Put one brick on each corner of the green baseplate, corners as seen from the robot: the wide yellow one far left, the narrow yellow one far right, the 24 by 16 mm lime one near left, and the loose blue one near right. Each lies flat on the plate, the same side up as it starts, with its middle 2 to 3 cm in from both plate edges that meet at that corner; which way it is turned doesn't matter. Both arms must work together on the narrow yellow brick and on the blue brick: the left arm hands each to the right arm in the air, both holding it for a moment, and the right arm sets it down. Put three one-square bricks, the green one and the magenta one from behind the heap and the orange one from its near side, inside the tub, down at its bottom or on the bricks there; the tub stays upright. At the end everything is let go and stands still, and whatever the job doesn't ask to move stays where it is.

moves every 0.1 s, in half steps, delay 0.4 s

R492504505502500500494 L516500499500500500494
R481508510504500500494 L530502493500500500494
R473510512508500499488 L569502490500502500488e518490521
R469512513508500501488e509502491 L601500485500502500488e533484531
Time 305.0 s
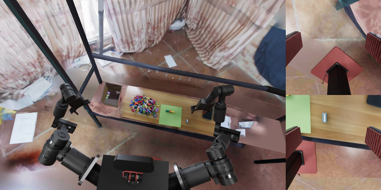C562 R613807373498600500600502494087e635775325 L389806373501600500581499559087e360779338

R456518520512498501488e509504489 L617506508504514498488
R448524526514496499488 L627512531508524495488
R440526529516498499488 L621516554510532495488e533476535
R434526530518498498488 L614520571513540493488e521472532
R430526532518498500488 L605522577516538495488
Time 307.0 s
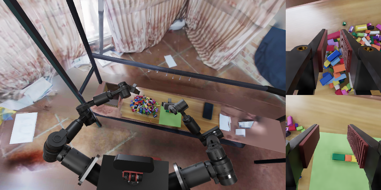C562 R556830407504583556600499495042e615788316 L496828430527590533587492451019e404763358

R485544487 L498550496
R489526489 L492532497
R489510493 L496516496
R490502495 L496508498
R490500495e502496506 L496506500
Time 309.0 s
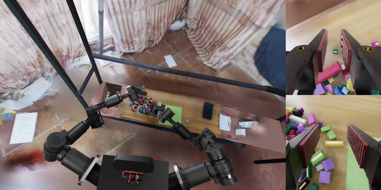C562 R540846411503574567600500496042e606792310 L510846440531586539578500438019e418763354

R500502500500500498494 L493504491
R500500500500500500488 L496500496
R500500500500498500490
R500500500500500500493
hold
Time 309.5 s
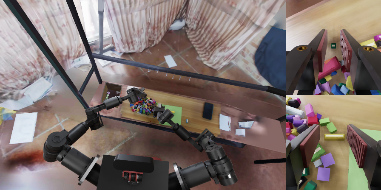C562 R540850410503574567600499496039e606793309 L510850437532586539578499438019e417766353

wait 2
R500500500500500500507 L500500500500500500494
L500500500500500500494
L500500500500500500490
L500500498500500500493
hold
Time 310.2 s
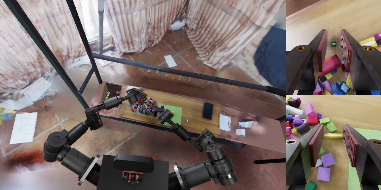C562 R540850410503574567600499496030e606793309 L509850437532586539578499438018e416766353

hold
hold
hold
L500500500500500500507
hold
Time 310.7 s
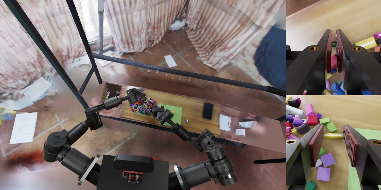C562 R540850410503574567600499496030e606793309 L509850437532586539578500438006e416766353

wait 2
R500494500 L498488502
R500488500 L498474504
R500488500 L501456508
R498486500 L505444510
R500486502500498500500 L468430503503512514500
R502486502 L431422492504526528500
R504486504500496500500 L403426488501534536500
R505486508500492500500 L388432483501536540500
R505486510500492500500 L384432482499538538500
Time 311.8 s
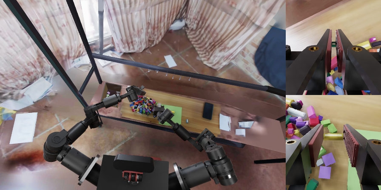C562 R540848410503574567600499497030e606793309 L507841438530587539577502436005e414763356

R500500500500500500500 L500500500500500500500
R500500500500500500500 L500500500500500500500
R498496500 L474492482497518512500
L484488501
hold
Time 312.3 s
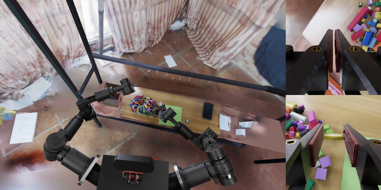C562 R541845411500575567600498501030e609792311 L485824435514593534553522418003e404755363

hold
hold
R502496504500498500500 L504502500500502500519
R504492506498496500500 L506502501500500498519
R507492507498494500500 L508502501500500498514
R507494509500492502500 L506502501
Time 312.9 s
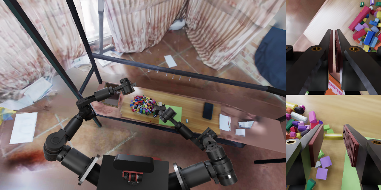C562 R541845411500575566600498502030e610791311 L483824434512594533550523416003e404754363

R507496509500490500500 L506502501
R507496507498490500500 L508502501500500498500
R507498509498490500500 L508502501
R509498511500488500500 L506502501500500496500
R509500511500488500500 L506502501
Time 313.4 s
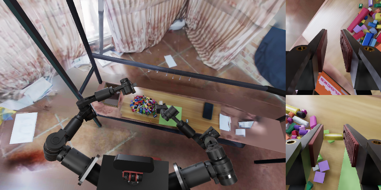C562 R541843413496575566600499508030e613790313 L484825434513594533550522416020e405754363

R511500511500488500500 L506502503
R509500511500488500500e539478515 L506504501
R511500511500488500500e539476515 L506502501500500498500
R509500511500488500500 L516504503499500494500
R511502511500488500500 L525508506499500492500
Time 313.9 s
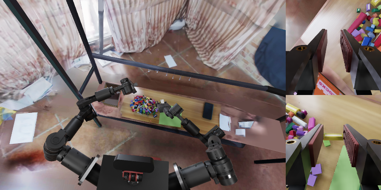C562 R543842415488576564598499519030e621787315 L486825434515593533550521416020e405755363

R511502511500488500500 L527510506499500490500
R511502511500488500500 L527512506497500490500
R509502509502488502500 L527512506497500492500
R509502509502488502500 L529510506499498492500
R511506509500490500500 L528510504499500490500
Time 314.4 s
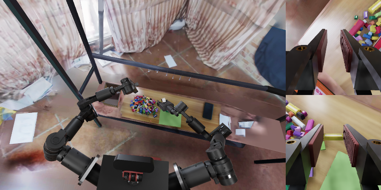C562 R544842418480575563595499531030e630782317 L490826435519593533552519416020e406755362

R509506511500490500500 L529510506497500490500
R507512509502490500500 L539516509497498488500
R509516509502492502500 L553524510497498484500
R506524503 L557528511496500482500
R504528500 L557528511496500480500
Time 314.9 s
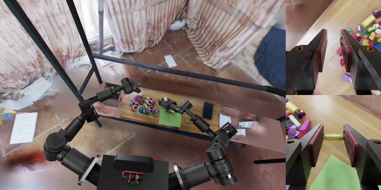C562 R546843420473575561591499542030e636778318 L497829437527591531553513416020e408756361

R502522498 L535544505497498486500
R500518498 L512562497499498494500
R500510500500498500514 L502548496
R500504500500498500514 L498528496
R500500500500500500511 L500512500
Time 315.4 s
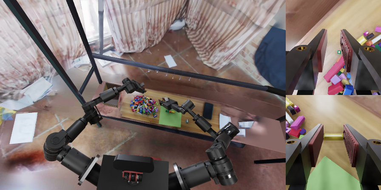C562 R547847422469574560589499546030e639777317 L510836440540587529555502417020e414758359

hold
hold
hold
hold
L496506500
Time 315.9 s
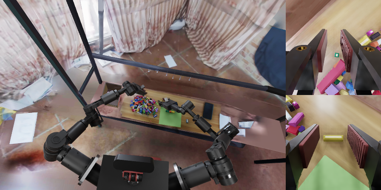C562 R547849422469574560588499547042e639778317 L511844439542586529556500417020e415761357

L494514501
L494520499
L494522499
L494520497
L493518493
L493510489
L491504487
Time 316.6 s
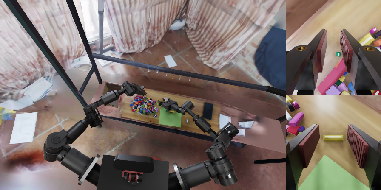C562 R547849422469574560588499547042e639778317 L510847439542586529556501417020e414763356

L491502489
L491502491
L494502497
L496502500
hold
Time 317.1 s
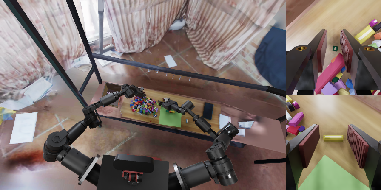C562 R547849422469574560588499547042e639778317 L509850436542586529556501417020e412765355

hold
L498500498
L498502496
L498502498500500500494
L500500500500500500494
L500500500500500500489
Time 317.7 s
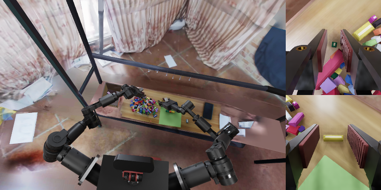C562 R547849422469574560588499547043e639778317 L508850435542586529556501417020e411766355

L500500500500500500492
L498500500500500500495
hold
hold
hold
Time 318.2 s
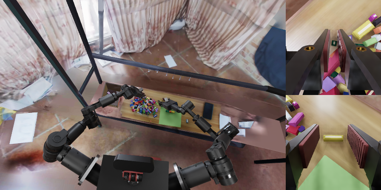C562 R547849422469574560588499547043e639778317 L508850435542586529556501417009e410766355

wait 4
R498486502 L498488500
R496472504 L496474500
R512450497490506501500 L498458504
R525434490480512502500 L502444506
R559442463464526501500 L470430501503510514500
R589460436448540500500 L433422496506518526500
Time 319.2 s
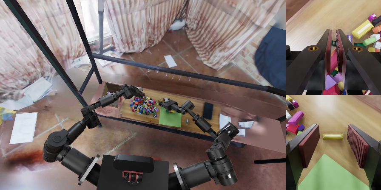C562 R547847422469574560588499547043e639776319 L507848435542586529555501417006e409765356

R600464429446546497500 L405422492507522532500
R598462429447546492500 L391428487507528538500
R593466432451544490500e481474536 L385432488505528538507
R587468436457546488500e476480530 L385434488503528538500
R564476452469534489500 L378448486501530540500
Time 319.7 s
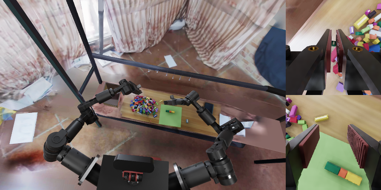C562 R561836410480590539597512521043e641768326 L498833434533591527547509412006e405760360

R543482468477522492500 L374458483499530540500
R527490482488514495500 L370474483495530541500
R513494491494506497500 L368486483494532543500
R506498496 L377510488493528539500
L385532494493526533500
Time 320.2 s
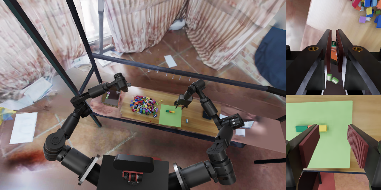C562 R585829393499600503597502478043e638761334 L463817429502597524509524403006e395749366

L418570505496514518500
L449596516499502506500
L467606515
L479606512
L490586505
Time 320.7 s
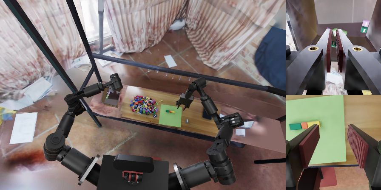C562 R586828392500600501597500475043e637760335 L434822427478595522478517404006e387748366

L496564498
L500540498
L500524498
L500512500500500500519
L500504500500500500519
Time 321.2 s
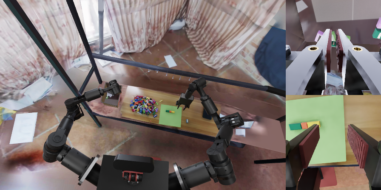C562 R586828392500600501597500475043e637760335 L429844430477595521478516404006e385755363

L500500500500500500514
hold
hold
hold
hold
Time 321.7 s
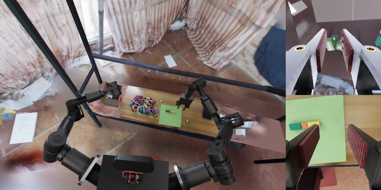C562 R586828392500600501597500475043e637760335 L429848430477595521478516404023e386757362

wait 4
R492500505502496502494 L500484500
R485500507502492504494 L502470500
R477502512502488506488 L504438498
R473502514503484508490 L506404498
R461502519505478512493 L519384488
R450502526505474514500 L530376479
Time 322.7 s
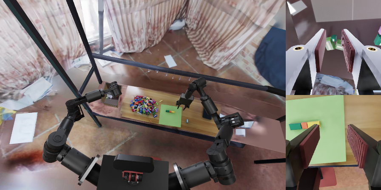C562 R585828393499600501597501477037e637760335 L429846429476595521478516404023e386755363

R442504529507470515500 L561400463503490494496
R438504531509468515500 L588428448505478488500
R436504531511466515500 L607468437503472484500
R433504534513464517500 L617496434502468482500
R431504534515464517500 L619510432502468482500
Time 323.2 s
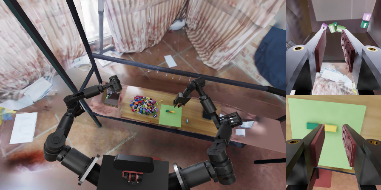C562 R576829398490599504599511498027e635760336 L434821425477595521481516403023e387748366

R431504534515466517500 L619514432502468482500
R431504534515466515500 L617522432500468482500
R431504536517466515500 L615528434498466482500
R429504536521466516500e468520499 L615534434498466482500
R427504536521466516500e466522497 L613536434499468484500
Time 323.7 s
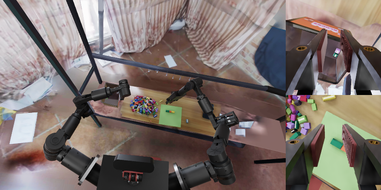C562 R557830408471595510590523538027e630763337 L465817407487597518519520404020e404751364

R423504539523464516500 L613538432499468484500
R421508537525464516500 L613538432497466484500
R415506541529464516500 L613538432495466484500
R415506541531462515500 L613538432495466484500
R413514541533464515500 L603542437497470484500
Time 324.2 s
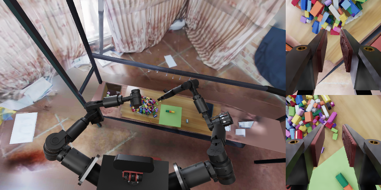C562 R538831418454587516566522572027e621766337 L494825390498599515554514417020e422756357

R413522543534466517500 L591548442497474486500e545498468
R452538522519482510500 L553552465498486494500e525494484
R488552503 L513558487
R502540498 L502540498
R502522498 L498524498
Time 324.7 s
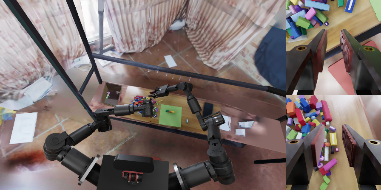C562 R516835430436574521531500595027e611769338 L522837374508599512579501438020e436759347

R502508500 L500510498e493492511
Le493490513
L496500504
hold
hold
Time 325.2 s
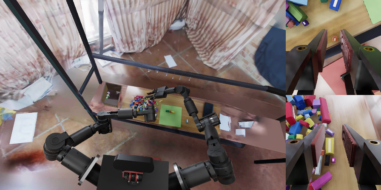C562 R515843430435573521531500595027e606771337 L524845372508599511579500439020e439760344

hold
L502504502500496498500
L504510504
L502510502
L500510500e501484510
L500506498e501484510
L498500504
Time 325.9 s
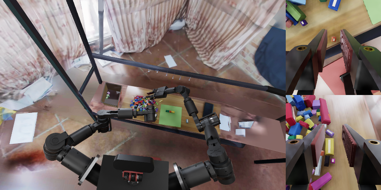C562 R515843430434572522531500595027e606771337 L525846372509599512580500440020e438759346

hold
hold
hold
L500506500
L500512498
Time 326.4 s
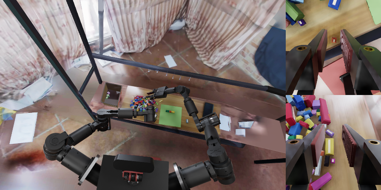C562 R515842430434572522531500595027e606771337 L524848372508599511580500440020e438757346

L500514498
L500514500e502488506
L500508498e503486508
L498500502
L498500502
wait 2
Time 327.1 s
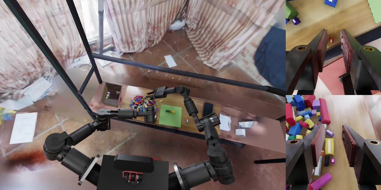C562 R515842430434572522531500595027e606771337 L525851371509599511580500440020e438757346

L500500500500498500494
L500500500500498500494
L500500500500500500490
L500500500500500500492
L500500500500500500495
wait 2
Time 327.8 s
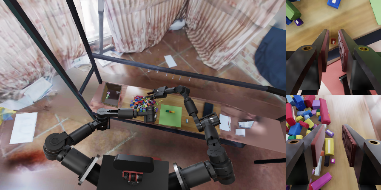C562 R515842430434572522531500595027e606771337 L524851372509599512580500441011e438757347

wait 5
R500502500500498500494
R502504498500498500494
R504504496500500500488
R502502498500498500489
R504506498500498500490
R502508500500500500495
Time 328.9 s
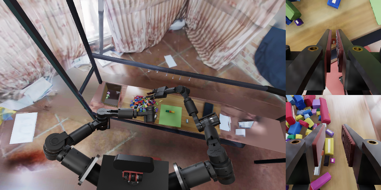C562 R515843430434572521530499595023e606771337 L524851372509599512580500441006e438757347

R502516500
R500522500
R500522500500500502505
R500516500500500502505
R500508500500500500505
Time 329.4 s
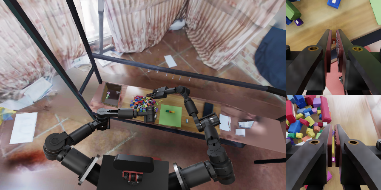C562 R515844430434572521530499596000e606771337 L524851372509599512580500441006e438757347

R498502500500500500505
R498500500500500500505
R500502500500498500505
R500500500500498500505
R500500500500500500505
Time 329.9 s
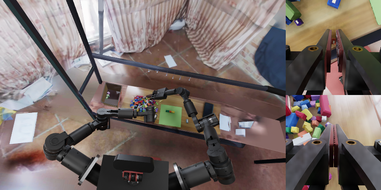C562 R515848430434572521530499595000e604772336 L524851372509599512580500441006e438757347

R500500500500500500505
R500502500500500500505
R502500506500500500505
R503500512500500500505
R503498516500500500505
R501498516500500500505
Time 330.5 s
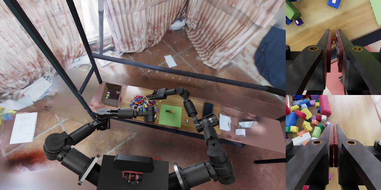C562 R515848430434572521530500595000e604772336 L524851372509599512580500441006e438757347

R502498518500500500505
R502496518500500500505
R501484512498500500505
R501470506498500498505
R498474494500500496537
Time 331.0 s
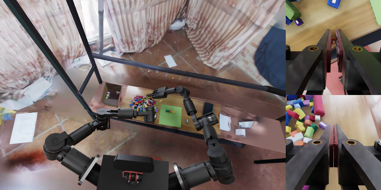C562 R516848433434572521529499596000e602769339 L524851372509599512580500441006e438757347

R494484482499500494537 L500500500500500500507
R499502486500500496525
R503514494502498498507
R502510498
hold
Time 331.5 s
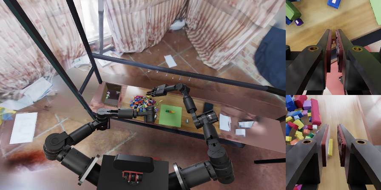C562 R515843434435573521530500595021e601766341 L524851372509599512580500441006e438757347

hold
hold
hold
R504508498500502500494
R508514497500504500494
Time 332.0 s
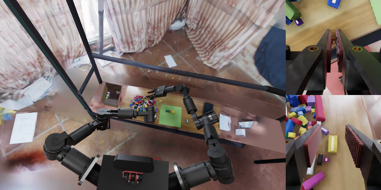C562 R516844433436574520530500596036e603768339 L524851372509599512580500441006e438757347

R508520495500504500491
R506522496
R506522498
R504520500
R502510500500502500494
R500502498500502500494
R500502498500500500488
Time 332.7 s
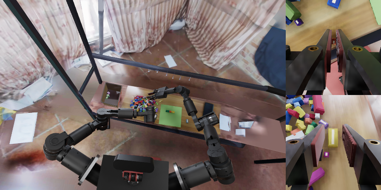C562 R517849432437574522532499595027e604770338 L524851372509599512580500441006e438757347

R500500500500500500491
R500500500500500500494
hold
hold
hold
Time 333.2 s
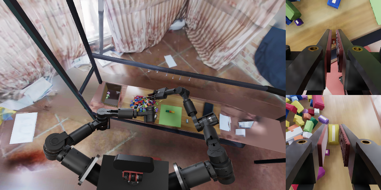C562 R517851432437574522532499595016e603771337 L524851372509599512580500441006e438756347

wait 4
R500496504 L500488500
R499492506 L500474500
R497490506 L500456502
R497490506 L502444504
R499488506 L466440525498510504500e475458540
R497486506 L429438544497522508500e448458555
R497484506 L405444562497526508500
